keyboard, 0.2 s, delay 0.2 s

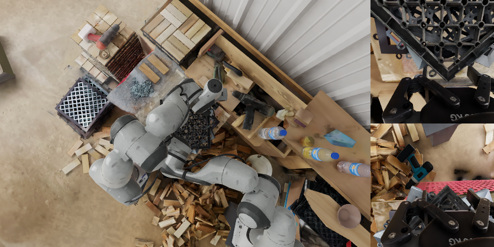R -130 1239 -28, -11 99 -11, -71 0 70, 82. L 135 1242 246, 0 100 -1, -72 1 70, 82. Camera 1282, 0 100 9, 100 0 0

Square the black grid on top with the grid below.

R> d4 f1 s5 q2 x1 L> a5 f1 w5 q2
